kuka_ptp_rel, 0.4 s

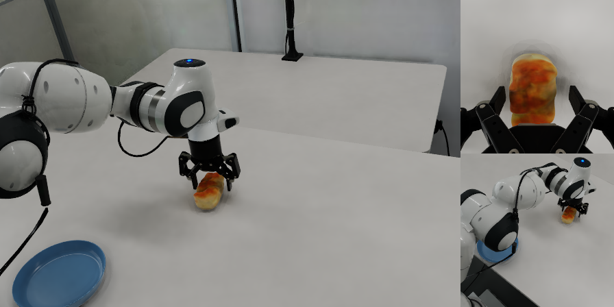R joints -4 32 -1 -90 0 123 -22, 692 -50 25, 0 1 -100, 31 -95 -1, 88. Camera -13 -629 731, 68 49 -55, 51 -85 -12

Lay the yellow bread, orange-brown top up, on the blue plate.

GRIP(50.4)
